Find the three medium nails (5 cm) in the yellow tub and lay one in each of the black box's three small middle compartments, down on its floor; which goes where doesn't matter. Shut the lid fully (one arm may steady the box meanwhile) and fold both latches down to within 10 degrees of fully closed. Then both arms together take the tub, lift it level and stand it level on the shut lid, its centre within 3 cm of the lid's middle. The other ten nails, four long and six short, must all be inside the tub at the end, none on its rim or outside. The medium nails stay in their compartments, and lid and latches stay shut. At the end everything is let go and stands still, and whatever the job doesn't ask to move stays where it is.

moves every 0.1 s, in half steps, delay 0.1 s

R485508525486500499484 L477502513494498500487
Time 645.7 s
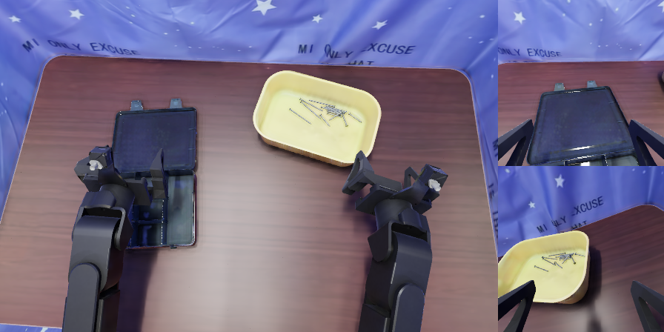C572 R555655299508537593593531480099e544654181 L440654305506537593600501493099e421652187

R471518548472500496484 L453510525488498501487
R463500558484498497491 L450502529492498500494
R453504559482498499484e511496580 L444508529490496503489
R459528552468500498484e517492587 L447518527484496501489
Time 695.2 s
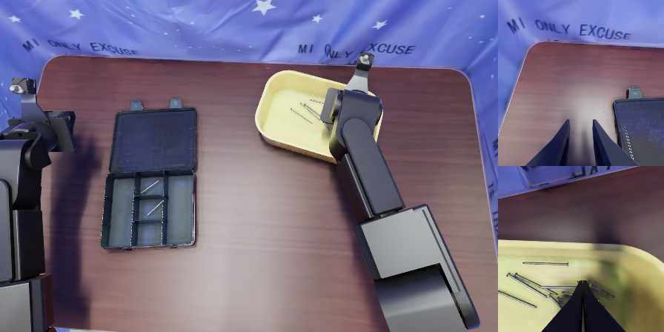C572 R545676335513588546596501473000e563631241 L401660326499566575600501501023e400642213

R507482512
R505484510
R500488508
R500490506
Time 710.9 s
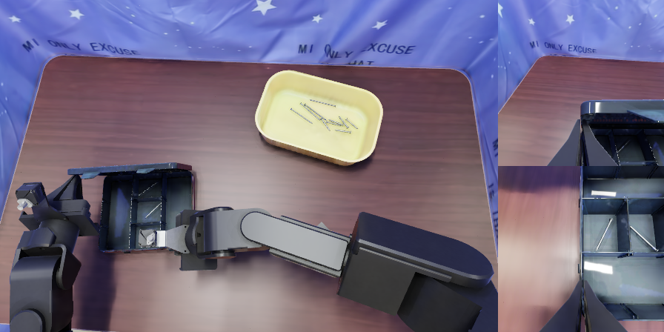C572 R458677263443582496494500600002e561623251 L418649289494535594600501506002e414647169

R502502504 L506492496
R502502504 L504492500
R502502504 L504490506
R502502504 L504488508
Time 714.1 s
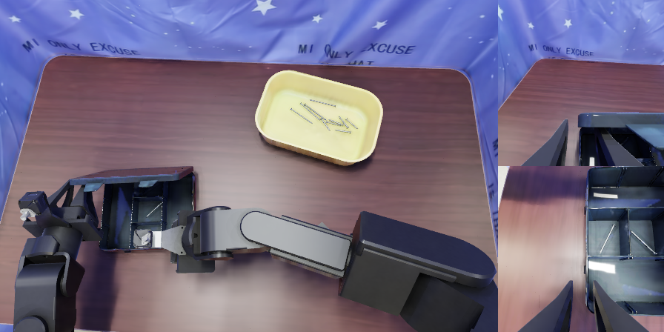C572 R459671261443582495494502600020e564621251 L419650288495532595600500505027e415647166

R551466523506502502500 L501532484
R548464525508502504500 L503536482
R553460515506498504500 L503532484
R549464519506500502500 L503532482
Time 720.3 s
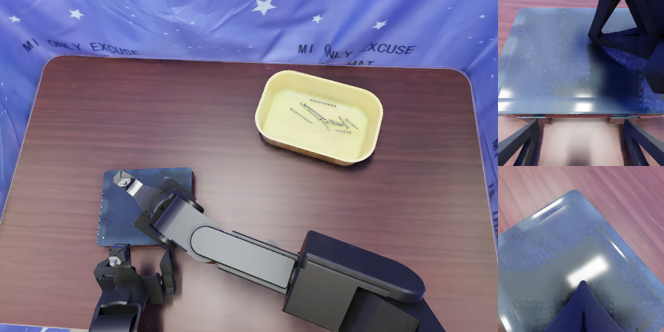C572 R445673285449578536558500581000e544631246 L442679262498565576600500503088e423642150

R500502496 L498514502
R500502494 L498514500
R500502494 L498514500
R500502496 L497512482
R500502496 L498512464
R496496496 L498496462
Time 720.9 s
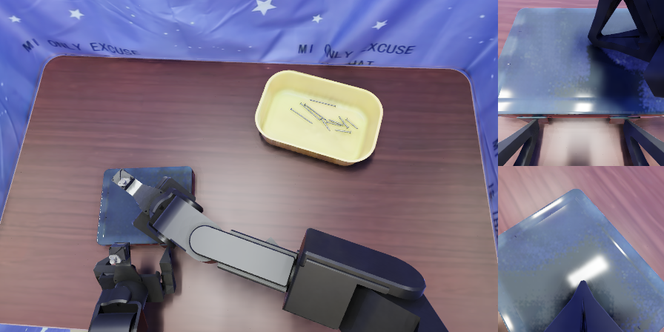C572 R445673285449578536558500582000e543631247 L442679261498564577600500503088e423642150

R492488498 L500480464492500500500
R514456507502506502514 L506428496500500500484
R539424516504514504510 L511392515504502498484
R564408524509522510523 L517376523508502496477e498514526
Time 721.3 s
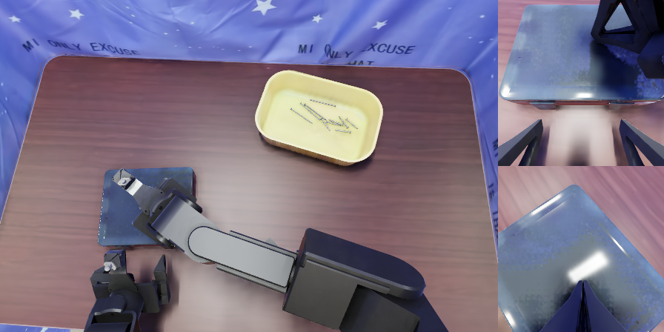C572 R448671283454581536561500579010e546630246 L442671257498570572600499503070e422642149

R578404532511526513515 L520370531512502495486
R584408531511528513524 L520372527510502495477
R584408529511528511517 L513374525508502498485
R545434515509514512509 L513416519510502497493
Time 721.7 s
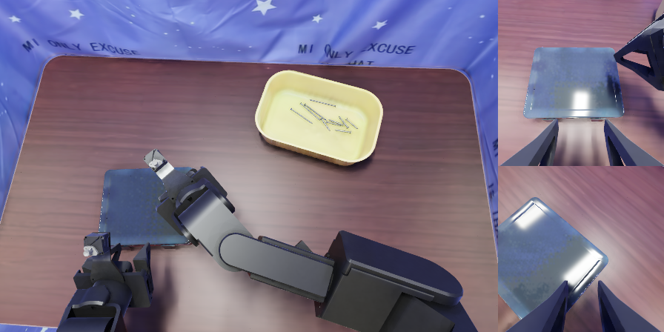C572 R466657289460578548576499565038e556630245 L445649262501570572600498501039e423645157

R510460505507502510500 L509460510510500497500
R498478502502502506500 L506502492
R498478504504502506500 L506506492
R496478504504500506500 L506506492
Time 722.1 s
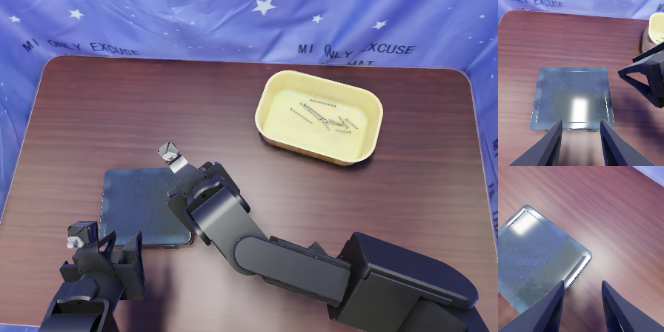C572 R467655290459577550577499564038e559629245 L445643264501565576600497501039e423647162

R496480504504500506500 L506506492
R500484506 L504506492
R502490504 L502506494
R502494502
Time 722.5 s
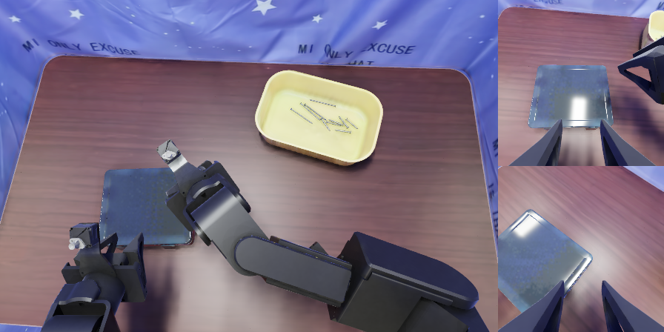C572 R467652290458575551576500564038e559629245 L446643263501566575600497501039e424647161

hold
hold
hold
hold
hold
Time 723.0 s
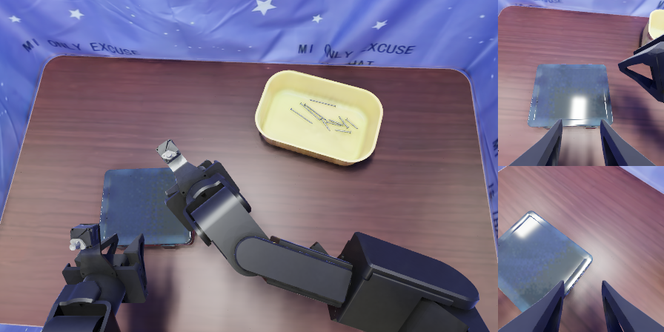C572 R467652290458575551577500564038e560629245 L446643263501566575600497501039e424647161

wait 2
R502498506500504502500e500502498
R513494519500510506500e501510488
R528490538503518510500e507518476
R551494553501528514500e510530459
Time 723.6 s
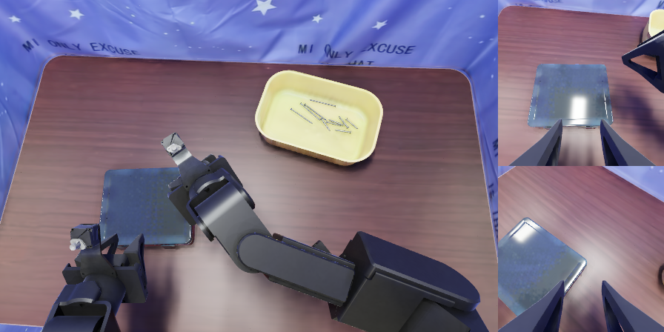C572 R470649295458571556581502559038e560631242 L446643263501566575600497501039e424647161

R574500562501534516500e513536449
R602510570501542518500e517540439
R630522571501548516500e518540431
R656532565501554512500e516540423
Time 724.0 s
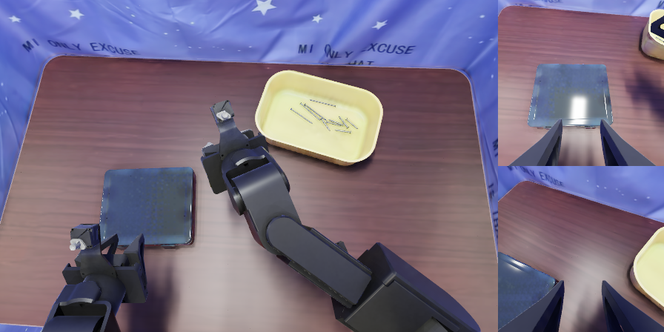C572 R493646311469562572594512530038e563639230 L446643263501566575600497501039e424647161

R671542550499554510500e513538421
R680552532498554506500e511534417
R687560513496552502500e511530419
R678564494494548502500e508526423
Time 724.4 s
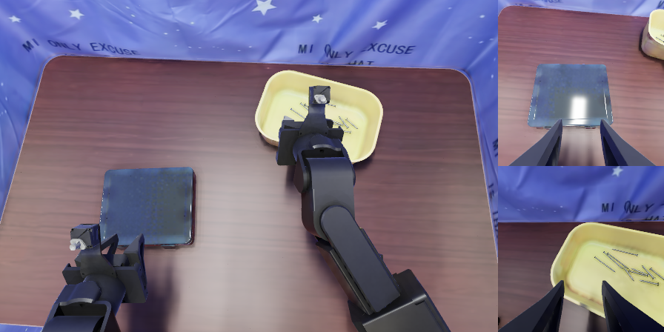C572 R529653318495559581599516494038e566645215 L446643263501566575600497501039e424647161

R665560480496544498500e506520430
R639554472494534498500e505514440
R603546472494524498500e501510454
R563532480496516498500e501506474
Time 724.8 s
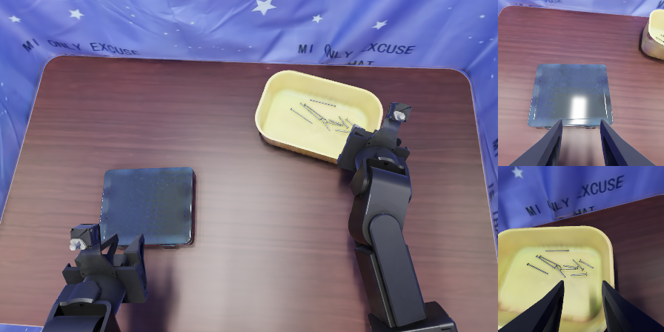C572 R553659314513559580595515474038e567647206 L446643263501566575600497501039e424647161

R521522489496506500500e499502488
R502516494
R500514494
R498514494
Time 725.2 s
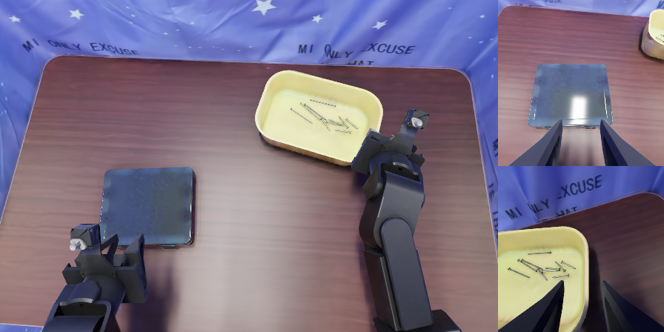C572 R556660314515559579595515471038e567648204 L446643263501566575600497501039e424647161

R498514494
R498514496
R498510498
R498504498
hold
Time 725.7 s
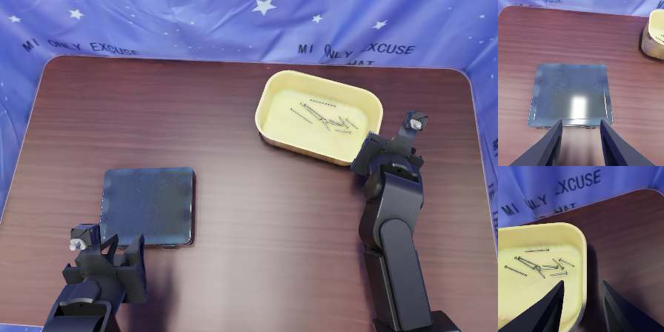C572 R556662313515561578595514471038e567648203 L446643263501566575600497501039e424647161

L504502506e500502504
L519512521502504496500e501508520
L539524546501510490500e503516544
L558538571499514486500e504522572
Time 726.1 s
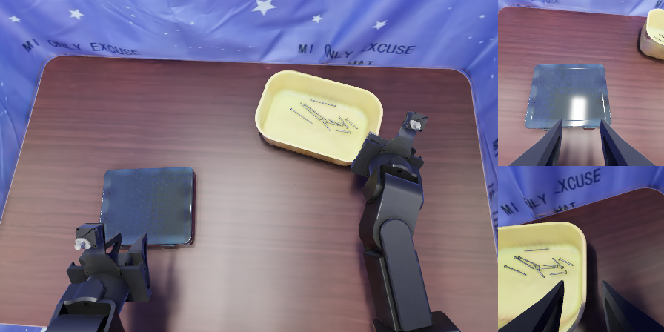C572 R556662313515561578595514471038e567648203 L450646265506567574600494498039e424648165

L572538594503516486500e506526598
L586546603501518482500e506524610
L591550611499518482500e507518622
L593548617497518484500e508512632
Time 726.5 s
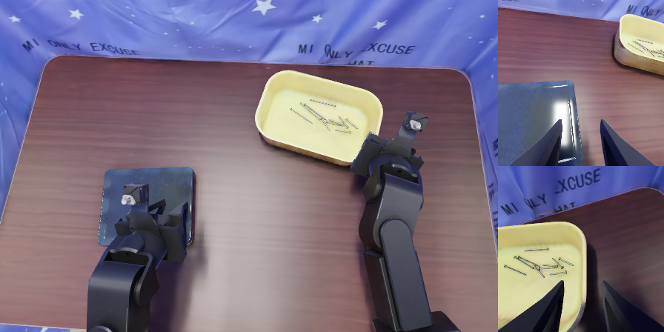C572 R556662313515561578595514471038e567648203 L467653284524562574597481485039e426652183

L591546619497518486500e508502638
L585542619497516488500e508492638
L575538616496512492500e508482638
L562530611494508494500e508474632
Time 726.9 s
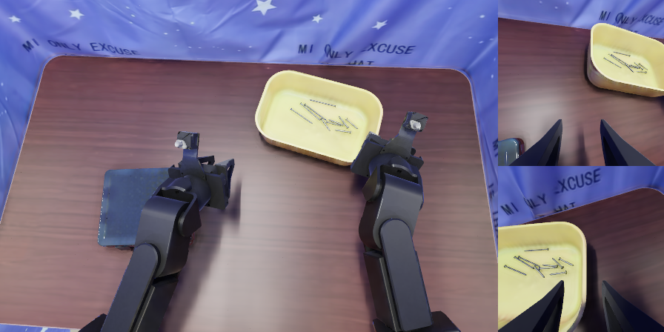C572 R556662313515561578595514471038e567648203 L485660306539559570592471473039e427651208

L550524605494506496500e507466624
L536518598496504498500e506462610
L523514587496500498500e505462594
L512510573e504464578
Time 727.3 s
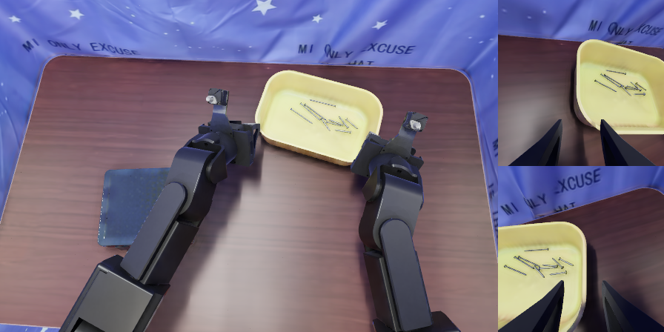C572 R556662313515561578595514471038e567648203 L495663324545559567589466470039e429646228

L503506556e503470560
L498502538e500480538
L493500520e499488520
L493498512
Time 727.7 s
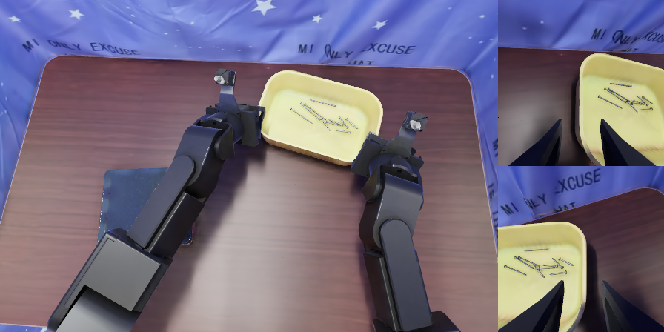C572 R556662313515561578595514471038e567648203 L496664331544560567590467471039e430642236

L495494512
L493492512
L495492512
L495490512
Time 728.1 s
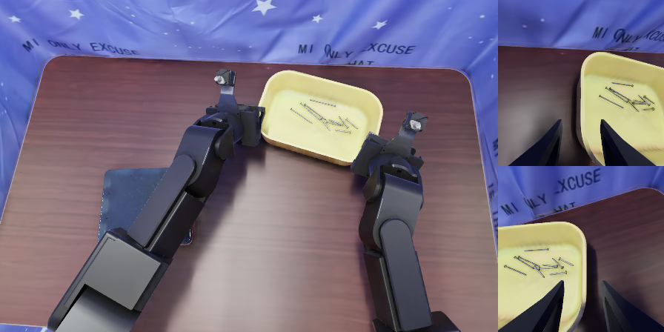C572 R556662313515561578595514471038e567648203 L496665331544560567590466471039e430642236

L493492510
L494496504
hold
hold
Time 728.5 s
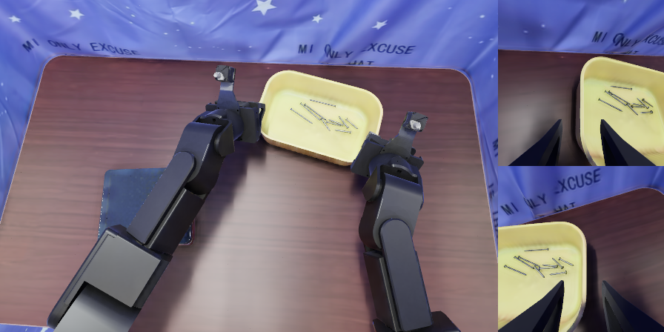C572 R556662313515561578595514471038e567648203 L496663332544560567590466471039e430641238

R503508512500500500496 L505502510498500500496
R505514522 L513504517
R510520527498502500492 L515506523500502500492
R512512533500502500495 L525506517500504498495
R508506538502502502493 L525512513500502498494
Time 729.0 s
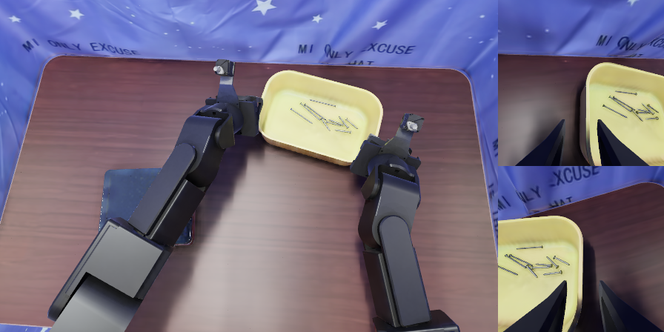C572 R558667315515562577595513471030e567648204 L496665336543560567590467472030e431639240

R506506534 L523514513
R502506528 L521514509
R499500524 L518508507
R499498522 L518504505
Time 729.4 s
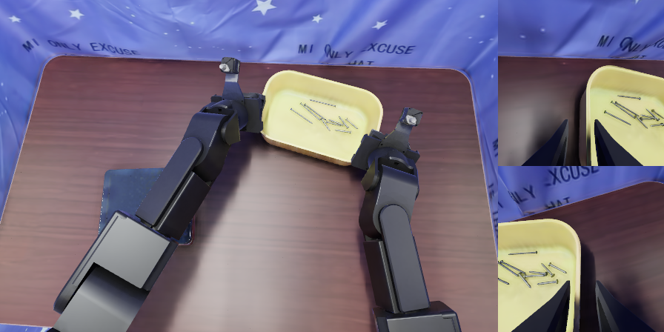C572 R559670318516562577595513470026e567647207 L498667339543560567590467472027e433638243

R499498524 L520504505e505488516
R499496522 L518502503e501490516
R499496518 L506502504
R499496516 L500504504
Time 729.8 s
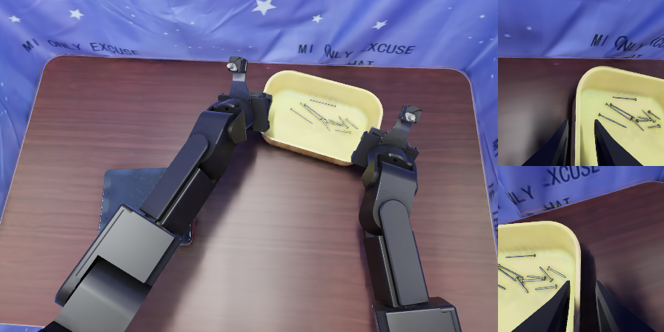C572 R559671320516561577595513470026e567647209 L501668339545559567589466470027e434637245

R497494514 L496506504
R497494512 L494502502500500502500
R497494510502500502495 L494500502500500502495
R497494510502500502495 L496496502500500500495
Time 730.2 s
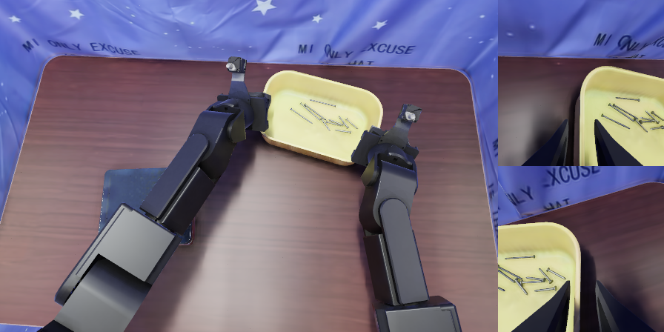C572 R559671321516561578595513470024e566647209 L501669340544560567589466471024e434636245

R497494510500500502492 L496496502502500500492
R498494508500500502492 L496496504502500500492
R500494508502500500492 L496496502500500500492
R500496504502500500494 L496498502500500502494
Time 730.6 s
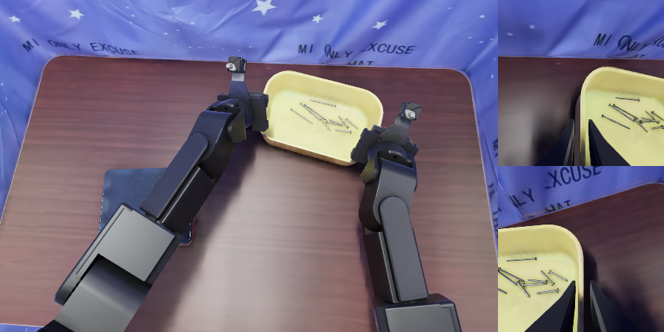C572 R559671322516561578594514470012e566647210 L501669340544560567589466471012e434636245

R500498502500500500495 L498496502502500500495
R500498500500500500495 L496496502502500500495
R504498500500502500495 L496500500500500502495
R504498500500500500495 L496502500500500502495
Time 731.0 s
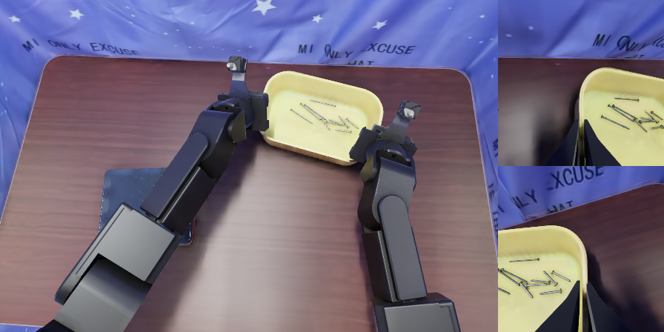C572 R559670322516561578594514470005e566647210 L501668339545560567589466470005e434636245

L496500502500498500495
L496500502500498500506
R498502498 L496500502e492496504
R498502498500500500506 L496500500e492496504
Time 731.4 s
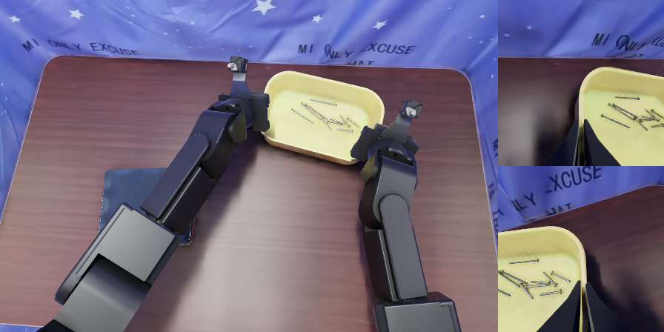C572 R559670323516560578594515470004e566647210 L501668339545560567589466471005e434636245

L494500502
hold
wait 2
R498480498 L496482500
R496460496500500498500 L494462498
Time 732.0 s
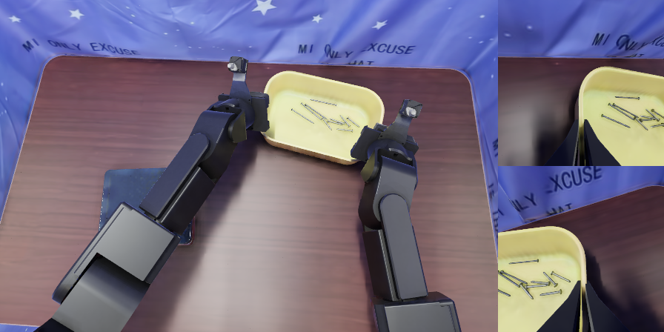C572 R559670322515562577594515470004e566647210 L501668339544561566590466471005e432636245

R477452491502494498500 L471454486502494500500
R459458486504490498500 L450454473504490500500
R461470486502490496500 L452468471506492500500
R461480478500492498500 L450476467504492498500
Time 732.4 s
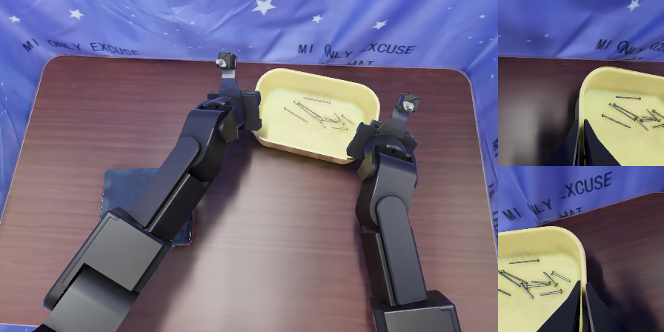C572 R553662321512561578596514475004e565647210 L494661335541561568591466475005e428638242

R454482475500492500500 L448472461502490500500
R452480475502492500500 L444472463504490500500
R453482477500492500500 L442474463504490498500
R448486475500490500500 L440476459502488498500
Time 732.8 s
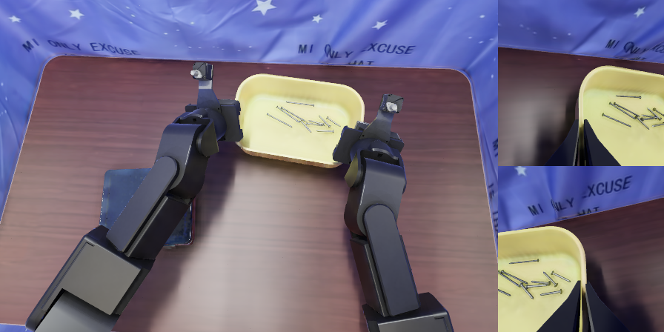C572 R544657318507561579597514481004e564647210 L485657328537562570592466481005e421641235

R451488477500490500500 L442478461504488500500
R450496475500490500500 L442484459504488500500
R446498475500490500500 L439488457502488500500
R440502471500490500500 L433492454502488500500
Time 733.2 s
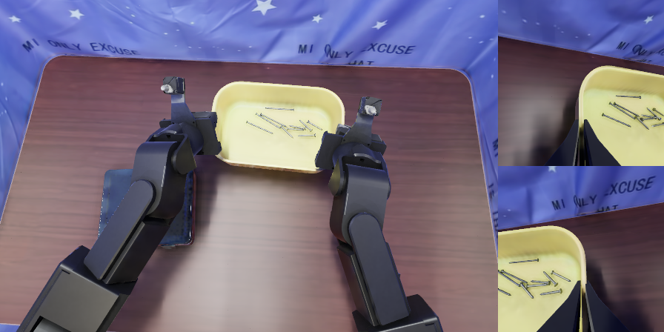C572 R533655314501561579598514488004e562648209 L474654320531561572593466488005e415643227

R463504480500494500500 L456494470502492500500
R465504480498492500500 L458496468502492500500
R453502477500490498500 L452494463502490500500
R438504472500488498500 L433496452502486500500
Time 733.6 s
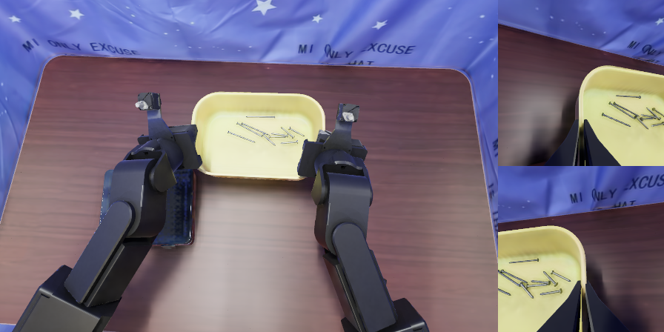C572 R525654312496560580599513495004e559649208 L465654313527561574594466494005e409644219

R459510478498494500500 L454498469502490500500
R463508478498494500500 L458496470502492500500
R451502477500492500500 L452492463502490500500
R436506472498488500500 L433494450502486500500
